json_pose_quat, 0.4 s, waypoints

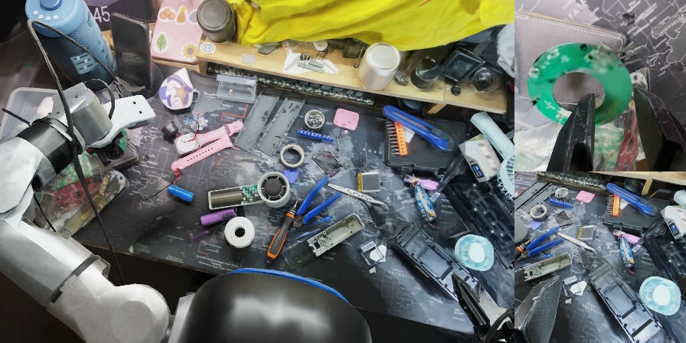R 160 -276 203, 74 35 -57, 39 -92 -6, 82. L 240 331 83, -3 10 -99, -68 -73 -5, 25. Camera 86 26 737, 26 6 -96, 23 -97 0
{"right": {"position": [0.160, -0.276, 0.203], "rotation": [0.119, -0.872, -0.161, -0.447], "gripper": 0.082}, "left": {"position": [0.240, 0.331, 0.083], "rotation": [0.040, -0.930, 0.363, 0.032], "gripper": 0.025}}

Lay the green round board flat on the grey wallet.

{"left": {"position": [0.244, 0.330, 0.038], "rotation": [0.037, -0.931, 0.362, 0.024], "gripper": 0.000}}
